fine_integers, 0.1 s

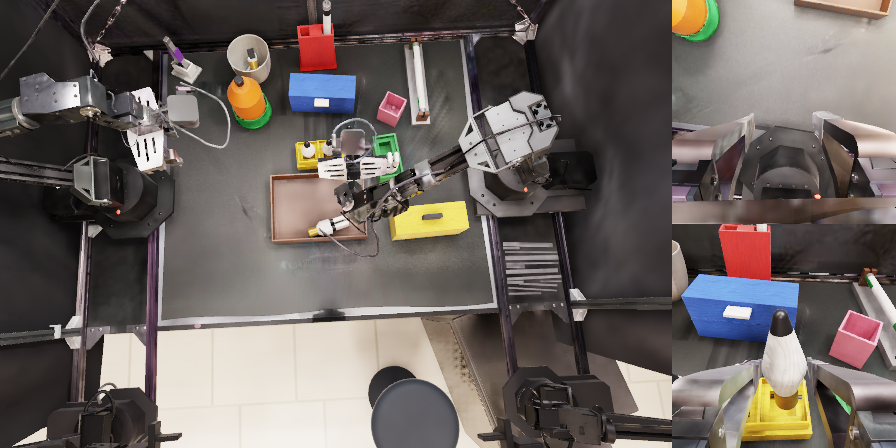R 84 -75 128, 88 -2 -47, 0 -100 4, 34. L 33 282 253, 3 -15 -99, -99 -15 0, 47. Camera -287 -21 1020, 19 -1 -98, -6 -100 0
8379,-7483,12775,26564,308,16008,3407,3273,28192,25295,23043,-19803,1796,4653

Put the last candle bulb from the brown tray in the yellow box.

8631,-7864,12475,25863,-118,17275,0,3279,28180,25311,23029,-19793,1808,4629
